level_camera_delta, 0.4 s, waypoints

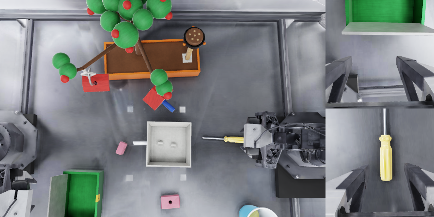R 258 814 21, -43 90 2, 5 1 100, 40. L -309 694 -118, 30 95 -6, -1 -6 -100, 51. Camera 883, 2 99 14, 100 -2 0

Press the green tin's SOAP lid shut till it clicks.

R495495500500501502501 L490542485506505495501
